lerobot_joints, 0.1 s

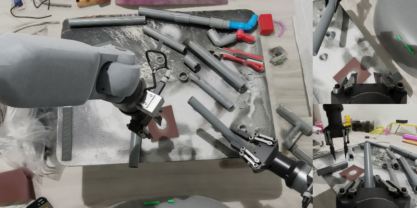R joints -101 57 45 120 20 -5 -43, 339 -170 101, 63 70 -34, 75 -67 0, 21. L joints -56 -73 114 -104 -55 9 34, 362 11 78, -12 -25 -96, -83 56 -4, 37. Camera 124 18 986, 32 -2 -95, -5 -100 0
{"right_j1.pos": -100.9, "right_j2.pos": 56.8, "right_j3.pos": 45.4, "right_j4.pos": 119.7, "right_j5.pos": 20.1, "right_j6.pos": -5.5, "right_j7.pos": -43.1, "right_grip.pos": 21, "left_j1.pos": -56.1, "left_j2.pos": -73.0, "left_j3.pos": 114.3, "left_j4.pos": -103.9, "left_j5.pos": -54.9, "left_j6.pos": 9.0, "left_j7.pos": 33.6, "left_grip.pos": 39}

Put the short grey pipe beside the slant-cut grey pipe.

{"right_j1.pos": -100.9, "right_j2.pos": 56.8, "right_j3.pos": 45.4, "right_j4.pos": 119.7, "right_j5.pos": 20.1, "right_j6.pos": -5.5, "right_j7.pos": -43.1, "right_grip.pos": 0, "left_j1.pos": -56.5, "left_j2.pos": -74.4, "left_j3.pos": 114.5, "left_j4.pos": -102.4, "left_j5.pos": -48.7, "left_j6.pos": 3.1, "left_j7.pos": 37.2, "left_grip.pos": 44}
